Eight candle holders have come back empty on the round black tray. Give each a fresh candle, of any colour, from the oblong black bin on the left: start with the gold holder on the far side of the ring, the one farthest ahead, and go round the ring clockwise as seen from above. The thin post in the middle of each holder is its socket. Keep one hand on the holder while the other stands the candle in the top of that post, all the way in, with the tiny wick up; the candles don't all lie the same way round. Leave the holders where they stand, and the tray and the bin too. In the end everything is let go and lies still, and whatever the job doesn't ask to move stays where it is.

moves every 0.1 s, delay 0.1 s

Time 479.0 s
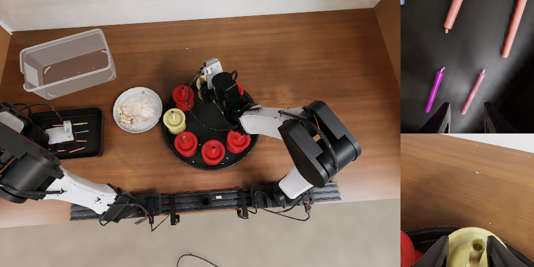C573 R500676355461545580590500544032 L367698297486599495541501409025

R502501501 L511513493497499497500
L511510493497499496500
L510508493498499497500
L509507492498499497500
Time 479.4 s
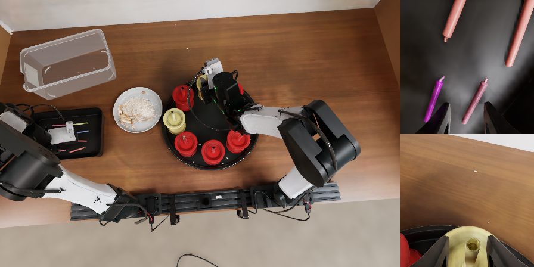C573 R501676356461546580590499544032 L367700297486599495540501408025

L509507492498499497500
L509507492498499497500
L507505494
L504503496
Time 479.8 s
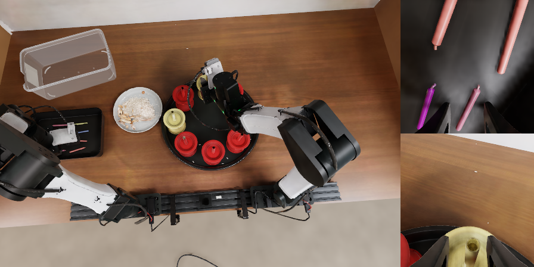C573 R501676356461545580590499544032 L369701296488599493540499408025

L502501498
L501501499
hold
hold
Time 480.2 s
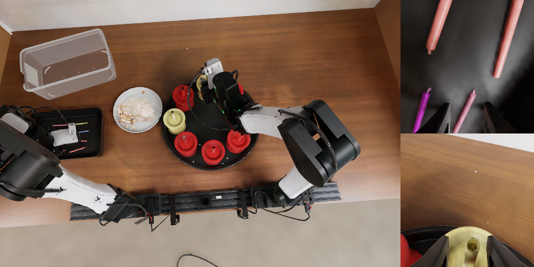C573 R501676356461545580590499544032 L369701296488599493540498409025

L500502499
L500504499
L501504499
L501504499
L501504499
L501504498
L501504498
L501504499
L501504499
L501504499
R500501499500501500475 L501504499500500500475
R500501499500501500475 L501504499500500500475
R500501499500501500489 L503504498499500499493
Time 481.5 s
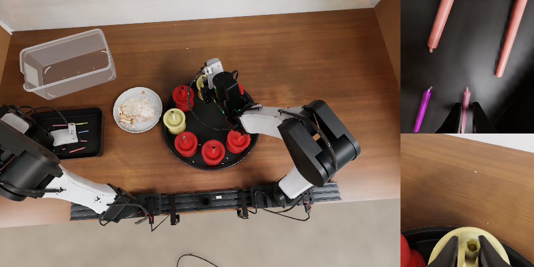C573 R501676356461545580590499544013 L369701296488599493541499409005

L503501498
L503501498
L502501498
L502501499
L502501499
L502501499
L502501499
L501501499
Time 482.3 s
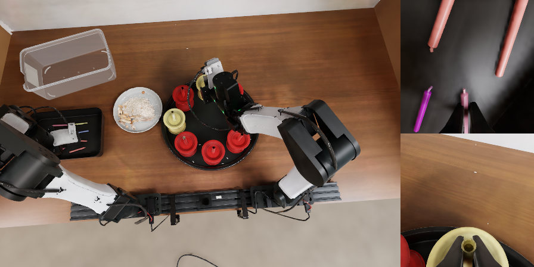C573 R501676356461545580590499544009 L369701296487599493541499409003

L501501499
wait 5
L504479500501500495497
L506457502501500492497
L507439515506500491497
